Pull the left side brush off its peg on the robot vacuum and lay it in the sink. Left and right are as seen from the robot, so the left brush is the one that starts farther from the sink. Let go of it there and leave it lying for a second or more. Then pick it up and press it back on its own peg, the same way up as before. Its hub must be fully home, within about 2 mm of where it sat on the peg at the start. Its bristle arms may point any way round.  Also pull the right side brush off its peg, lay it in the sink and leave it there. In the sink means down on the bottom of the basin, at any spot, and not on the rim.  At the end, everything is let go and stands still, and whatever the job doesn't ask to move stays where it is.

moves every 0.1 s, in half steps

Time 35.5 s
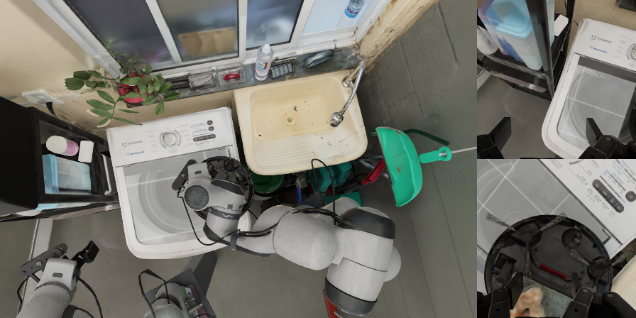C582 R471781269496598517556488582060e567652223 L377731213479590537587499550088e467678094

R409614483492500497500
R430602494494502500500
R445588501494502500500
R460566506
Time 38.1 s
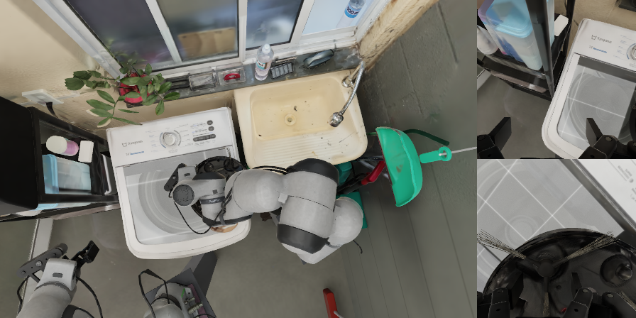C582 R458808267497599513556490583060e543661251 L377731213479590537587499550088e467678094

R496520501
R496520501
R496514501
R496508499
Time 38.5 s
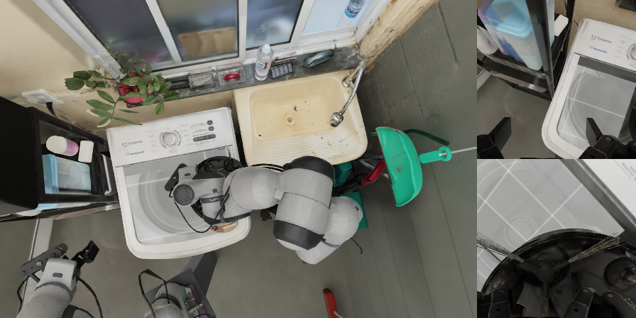C582 R458811267498599513556491582060e541663252 L377731212479590537587499550088e467678094

R498502499
R498500499
hold
hold
R500498500500500500460
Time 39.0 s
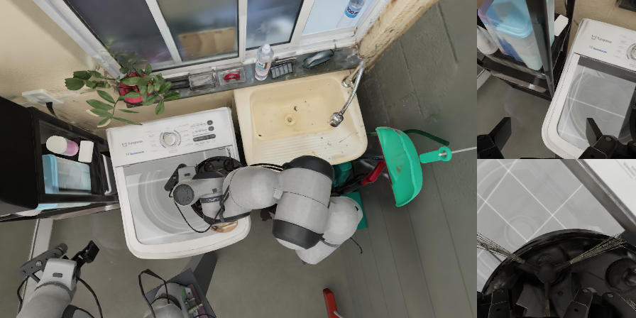C582 R457811267497599513556491582059e541663253 L377731212479590537587499550088e467678094

R500500500500500500460
R500500500500500500460
R500500500500500500460
R500500500500500500461
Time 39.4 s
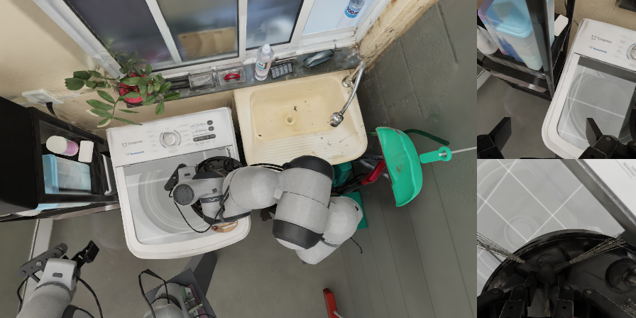C582 R457811267497599513556491582027e541663253 L377731212479590537587499550088e467678094

R500500500500500500471
R500500500500500500475
R500500500500500500475
R500500500500500500475
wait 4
R500494500
R501488498
R501476498
R501464496
R502448494
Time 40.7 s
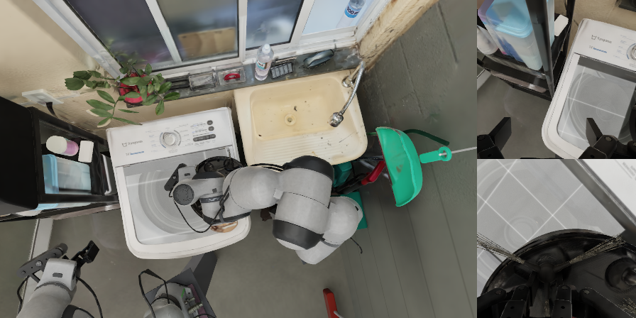C582 R457811267498599513557491582025e541663252 L377731212479590537587499550088e467678094

R503436492
R503434492
R506440494
R518460497
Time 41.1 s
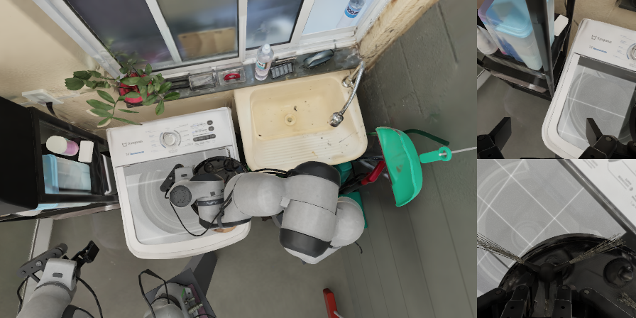C582 R454804266495599513557492582025e544660249 L377731212479590537587499550088e467678094

R525476500
R527488501498498493490
R529492501498498493490
R528494499497498495490
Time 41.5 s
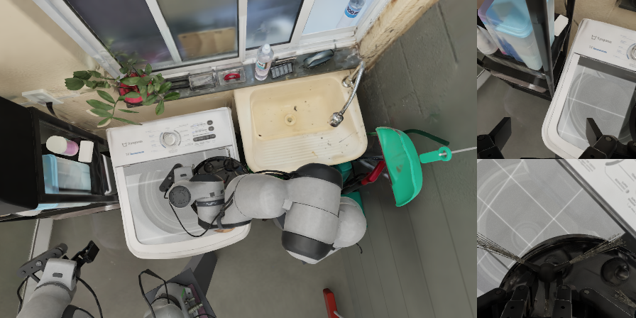C582 R454802266495599514557492582025e545660248 L377731212479590537587499550088e467678094

R526492498497498495490
R523492499
R517492499
R510494501
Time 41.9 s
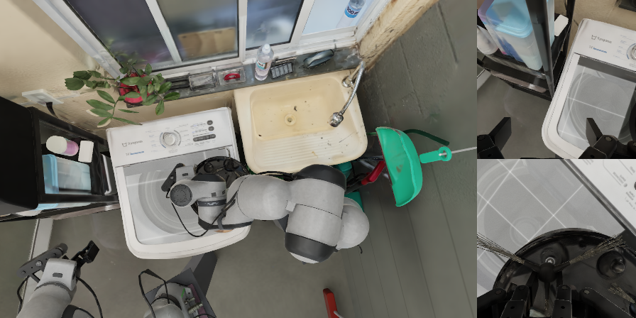C582 R457802266497599512556491582025e547659247 L377731212479590537587499550088e467678094

R504496499
hold
hold
R496502501
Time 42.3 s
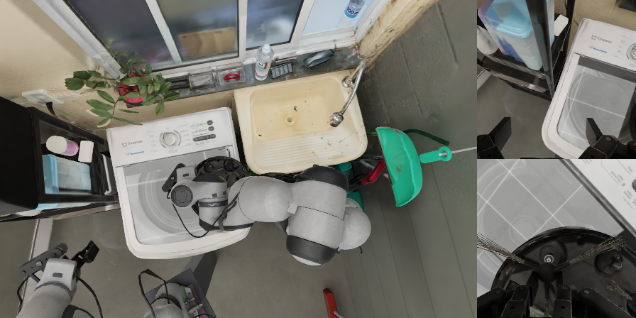C582 R458801266497599513556491582025e547658246 L377731212479590537587499550088e467678094

R496504501
R496504501
R496504501
R496504501
R496502501
R496502501
R496502501
R496502501
R496502501
R496502501
R496502501
R496502501
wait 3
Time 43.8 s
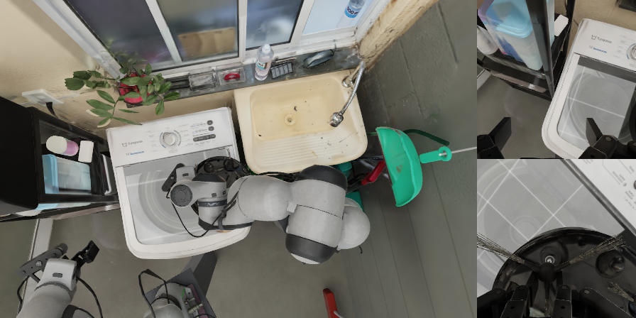C582 R458801266497599512556491582025e547658246 L377731212479590537587499550088e467678094

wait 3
R511488510
R523476520
R550458546500496500490
R579444568501494498490
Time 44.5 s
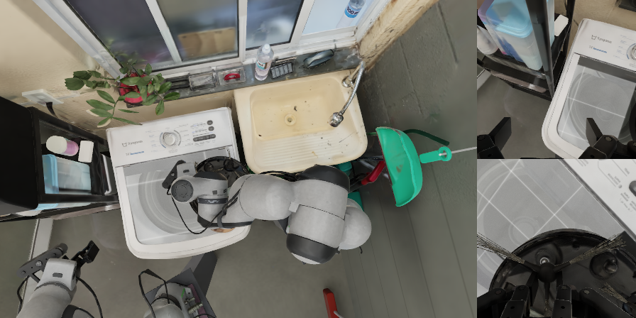C582 R459800269497599510556493583025e549658245 L377731212479590537587499550088e467678094

R611448591503486499490
R635458601503478497490
R648472608503472497490
R650482608501468496490
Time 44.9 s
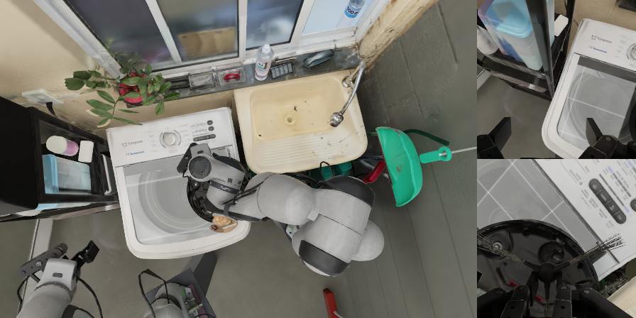C582 R475795286498600509547493588025e557654240 L377731212479590537587499550088e467678094

R646488607501464498490
R640490605500460500490
R634492603499458502490
R633492603497458501490
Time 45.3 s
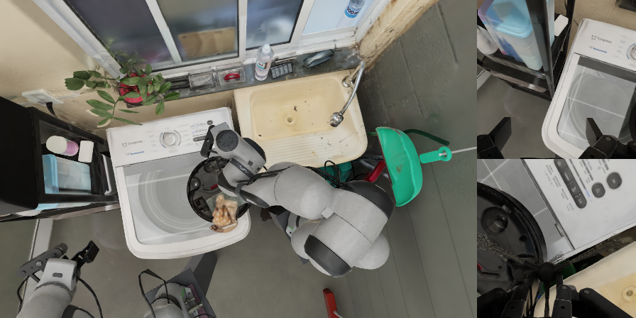C582 R493794301499600506531495595025e562653239 L377731212479590537587499550088e467678094

R628492603498458499490
R628494603498458499490
R627494601496458499490
R622494601494458498490
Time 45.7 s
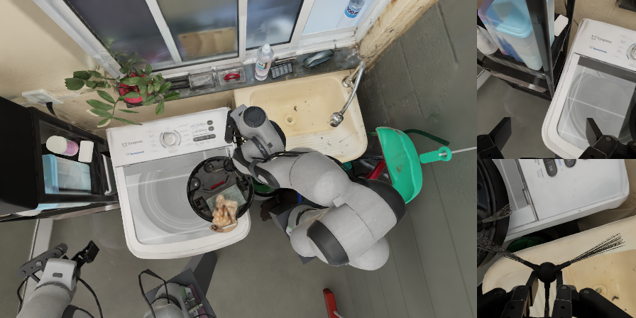C582 R516794321499600505508495600025e566653243 L377731212479590537587499550088e467678094

R617500604494460498490
R612506608492462497490
R610528608492466497490
R607544609492468497490
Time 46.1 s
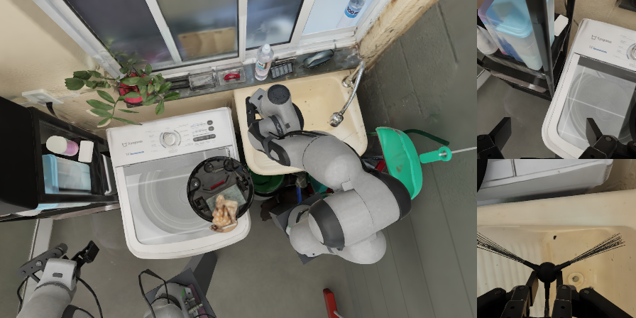C582 R534794336499600502490497599025e568654250 L377731212479590537587499550088e467678094

R601574603494476498490
R592598598494482498490
R575626586498488499490
R558646578500492500490
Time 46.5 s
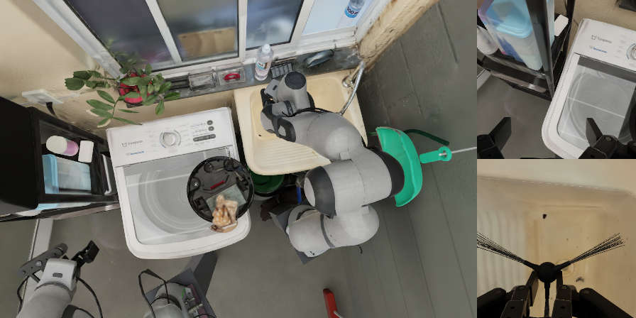C582 R549807349500600499482501598025e568661266 L377731212479590537587499550088e467678094

R539664561
R524672548
R512672535
R505670529
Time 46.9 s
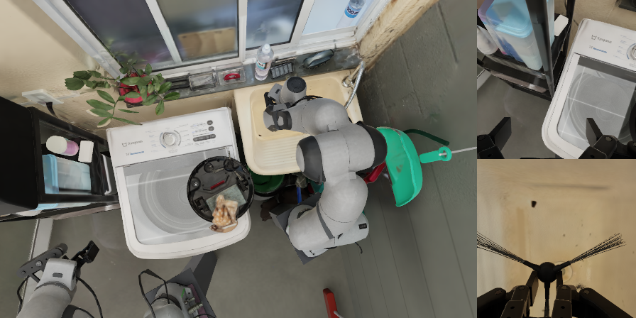C582 R554831353501600498481502598025e566674285 L377731212479590537587499550088e467678094

R500658525
R500648525
R500630525
R501618523
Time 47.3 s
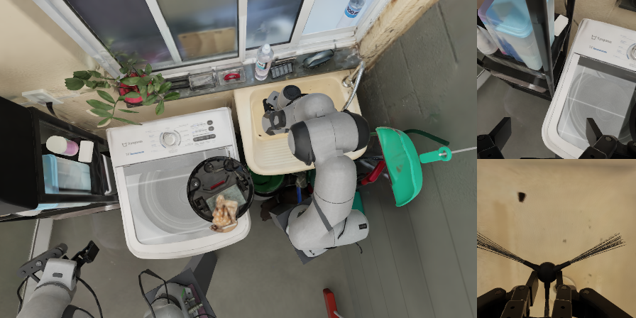C582 R555853354501600498481502598025e564690297 L377731212479590537587499550088e467678094

R501600523
R499588523
R498572520
R498560520
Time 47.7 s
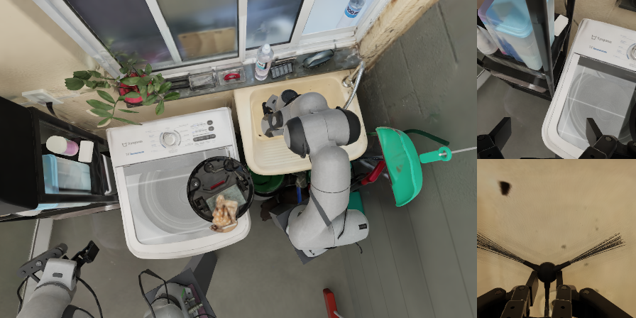C582 R555866355501600498482502598025e563701303 L377731212479590537587499550088e467678094

R498542518
R499530516
R499516516
R498506514
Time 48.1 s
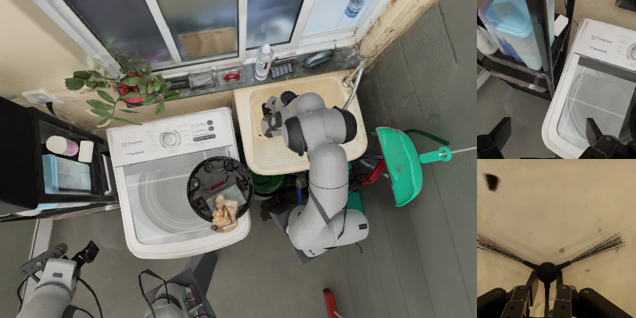C582 R555871355501600498481502598025e563705305 L377731212479590537587499550088e467678094

R498502512
R497498509
R497498509
R497498508
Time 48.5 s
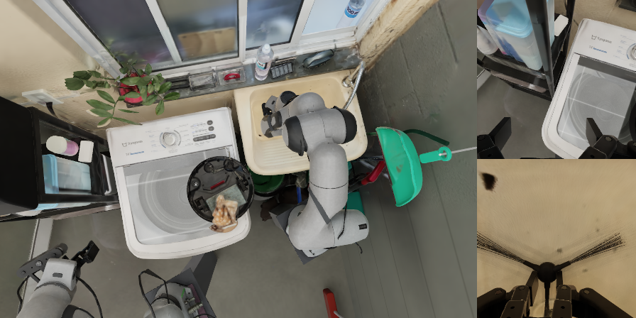C582 R555871356501600499481501598025e563706305 L377731212479590537587499550088e467678094

R498500506
hold
hold
R496500499
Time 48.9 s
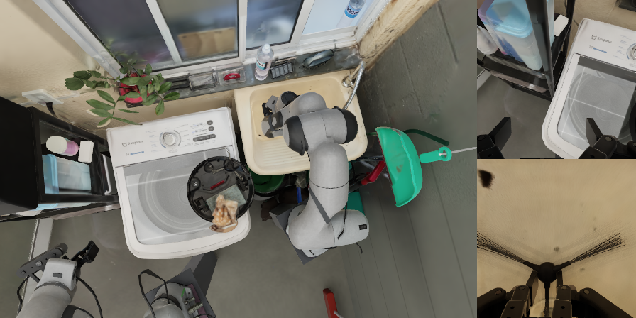C582 R555871357500600500480500598025e564706305 L377731212479590537587499550088e467678094

R496498499
hold
hold
hold
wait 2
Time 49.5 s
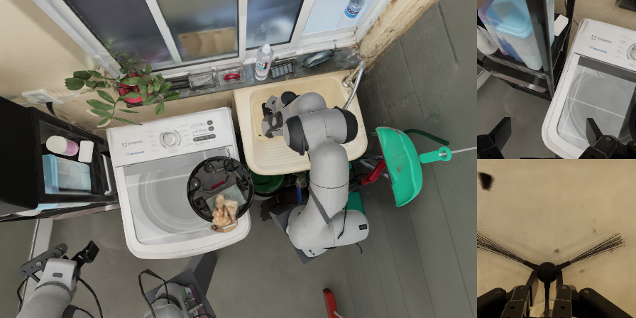C582 R555871357500600500480500598025e564706305 L377731212479590537587499550088e467678094

R501498498500502500514
R501496498500502500510
R501494498500502500535
R501492498500502500529
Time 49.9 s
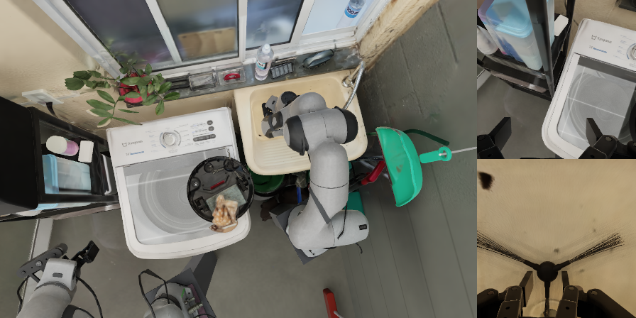C582 R555871357500600500480500598042e564706305 L377731212479590537587499550088e467678094

R501484498500500500522
R499476497500500500513
R499462497
R499450496
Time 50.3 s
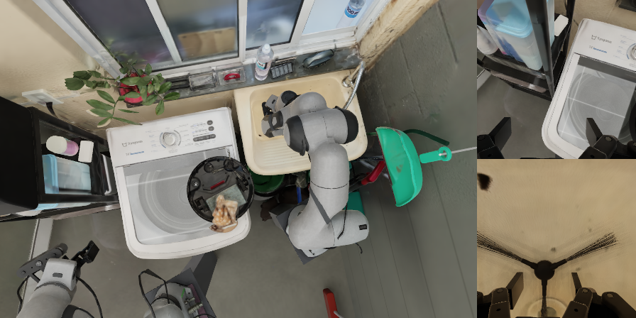C582 R555870358500600501480499598060e564705305 L377731212479590537587499550088e467678094

R501450490
R502452486
R502464482
R502476480
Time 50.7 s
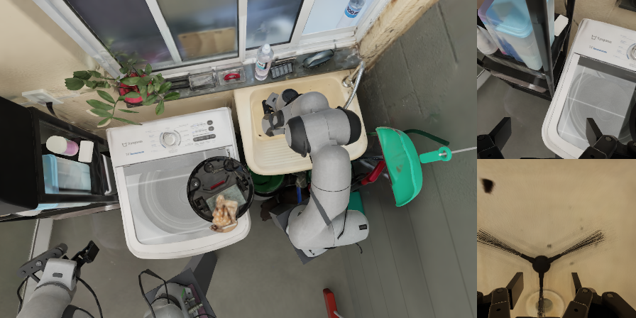C582 R554865359499600503480497598060e564701304 L377731212479590537587499550088e467678094

R502484480494500498500
R502488480494502498500
R504488482494502498500
R503488484494502498500
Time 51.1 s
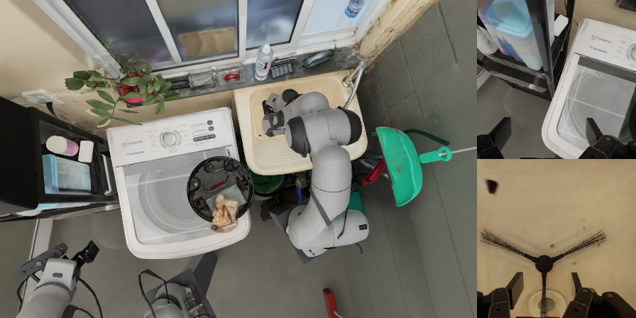C582 R555865358500600502480498598060e564700303 L377731212479590537587499550088e467678094

R502488486
R501490490
R500494494
hold
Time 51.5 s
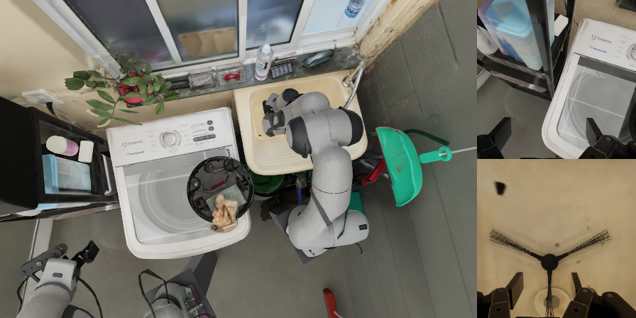C582 R555863357500600500481500598060e564699303 L377731212479590537587499550088e467678094

hold
hold
hold
hold
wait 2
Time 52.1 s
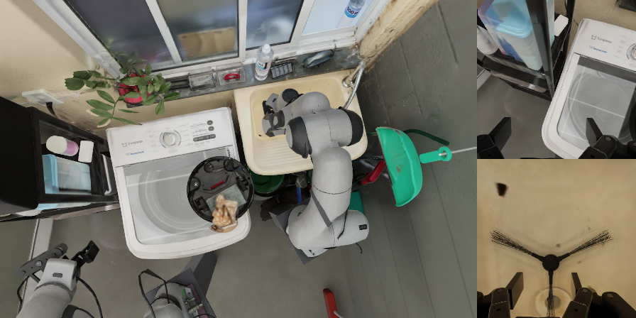C582 R555863356500600500481500598060e564699302 L377731212479590537587499550088e467678094

R501502503
R501502503
R503502503
R503502503
R503502503
R503502503
R501502503
R501502504
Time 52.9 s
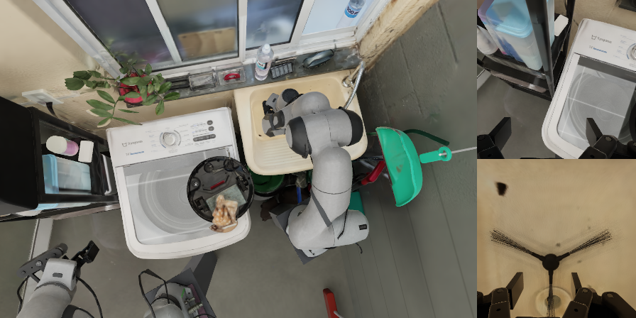C582 R555863356500600500481500598060e564699302 L377731212479590537587499550088e467678094

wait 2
R499516504
R497526503
R497534503
R498536506
R497534508
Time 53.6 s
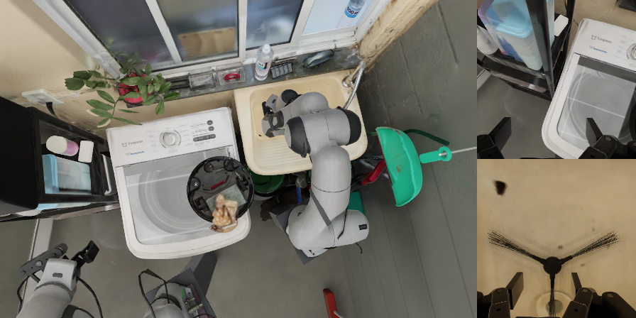C582 R555866356500600499481501598060e564701304 L377731212479590537587499550088e467678094

R499530510
R498528512
R498528512
R496528511
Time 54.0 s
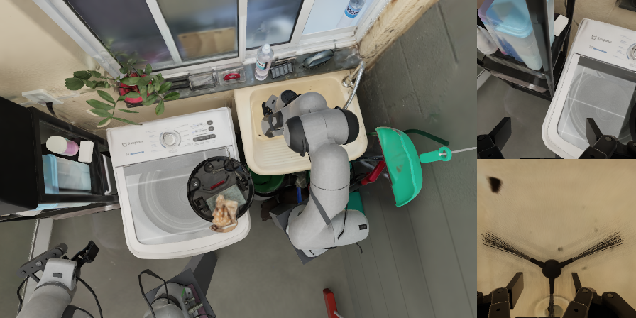C582 R555869356501600498481502598060e564704305 L377731212479590537587499550088e467678094

R497524509
R497518509
R497512509
R499508510
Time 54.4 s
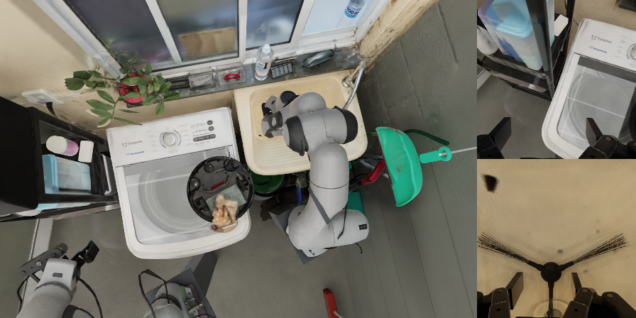C582 R555871356501600498481502598060e564706305 L377731212479590537587499550088e467678094

R499506510
R498506506
R499506504
hold
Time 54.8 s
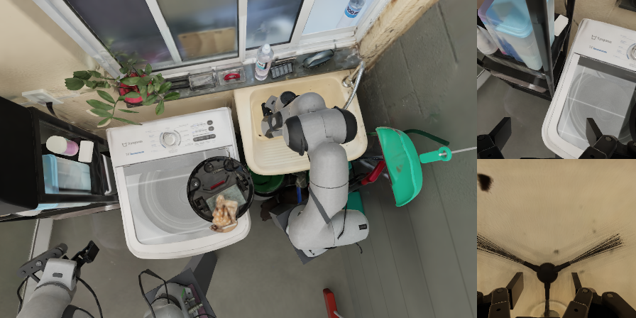C582 R554872357500600500481500598060e563706306 L377731212479590537587499550088e467678094

hold
hold
hold
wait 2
R501498498500500500460
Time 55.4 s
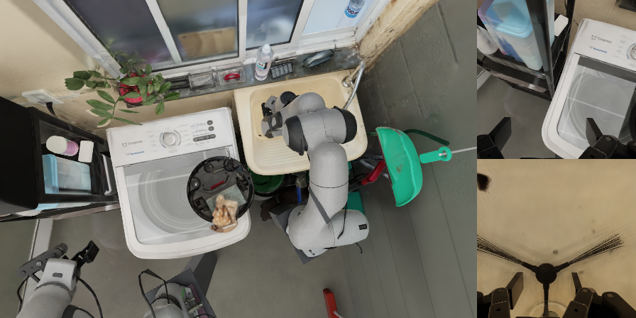C582 R554872357500600500481500598060e563707306 L377731212479590537587499550088e467678094

R501498498500500500460
R501498498500500500460
R501498498500500500460
R501498498500500500461
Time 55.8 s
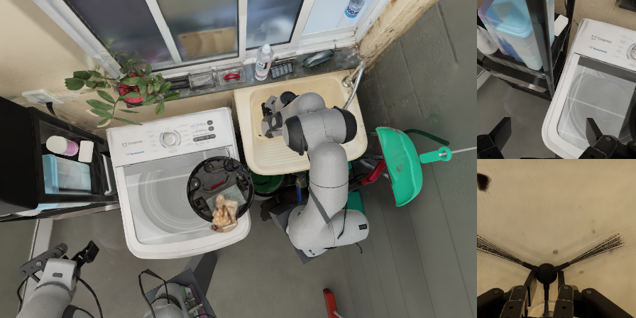C582 R554872357500600500481500598027e563707306 L377731212479590537587499550088e467678094

R501498498500500500471
R501498498500500500474
R501498498500500500474
R501498498500500500474
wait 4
R501492498
R501486498
R501474498
R501462496
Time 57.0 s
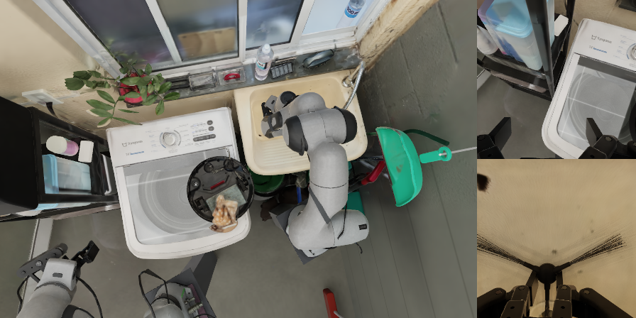C582 R554871358500600501481499598025e563706305 L377731212479590537587499550088e467678094

R501450496
R500440494
R501444490
R502450488
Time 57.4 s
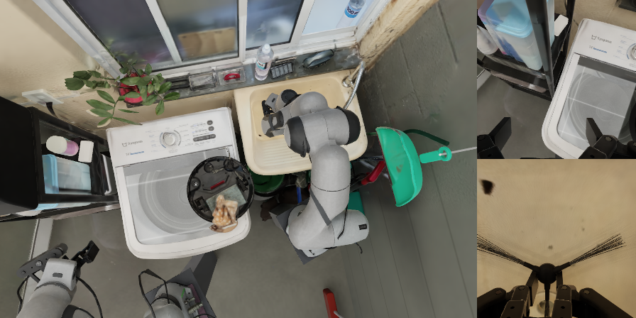C582 R554865359500600502481498598025e564702304 L377731212479590537587499550088e467678094

R503466484
R503478484494500500490
R503486484494500500490
R502490486494500500490
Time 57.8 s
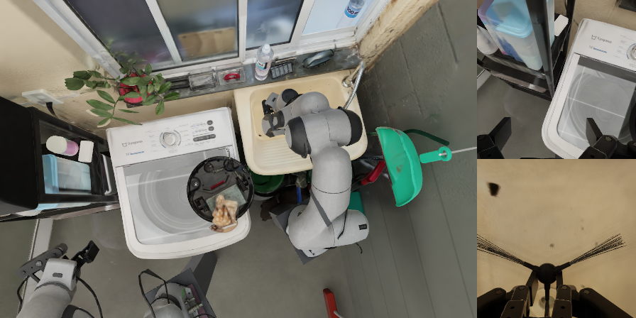C582 R554863358500600502481498598025e564699303 L377731212479590537587499550088e467678094

R502490488494500500490
R501490490
R501490492
R501492496
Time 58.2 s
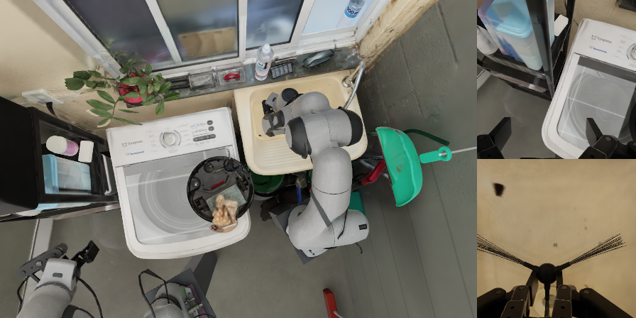C582 R554862357500600500481500598025e564698302 L377731212479590537587499550088e467678094

R499494496
R499498497
hold
R496502499
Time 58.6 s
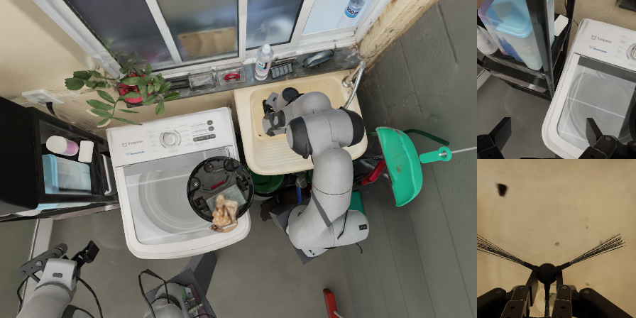C582 R555861357500600500481500598025e565697302 L377731212479590537587499550088e467678094

hold
hold
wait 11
R501484503
R499464502
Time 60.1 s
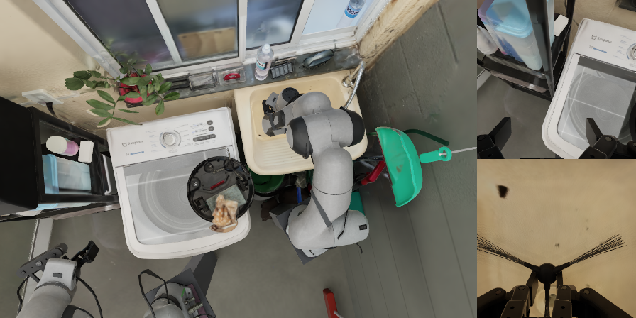C582 R554861357500600500481500598025e565696301 L377731212479590537587499550088e467678094

R498422499
R497386495
R497348489
R497324482
